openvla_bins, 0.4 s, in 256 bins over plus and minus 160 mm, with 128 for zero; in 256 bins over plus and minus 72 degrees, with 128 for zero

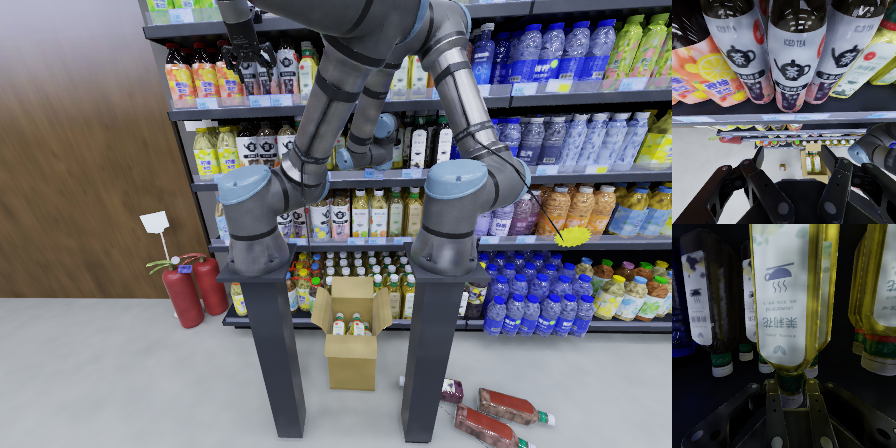R 267 -464 1152, 36 -43 83, -93 -12 34, 31. L -252 -453 837, 7 57 82, 100 -1 -8, 88. Camera 256, -4 -90 -43

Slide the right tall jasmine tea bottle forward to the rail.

128 128 128 128 128 128 45 128 128 128 128 128 128 255
